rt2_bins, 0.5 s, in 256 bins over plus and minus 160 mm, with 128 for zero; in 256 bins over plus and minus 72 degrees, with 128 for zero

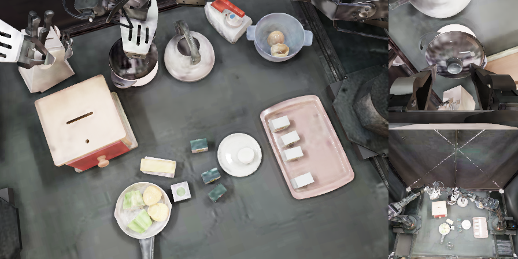R 284 15 115, 11 28 -95, -94 34 -1, 49. L 261 187 197, 15 -44 -88, 65 72 -25, 35. Camera -94 -8 709, 25 -6 -97, -30 -95 -2

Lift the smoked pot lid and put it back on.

0 129 128 128 128 128 128 56 128 128 127 128 128 128 158
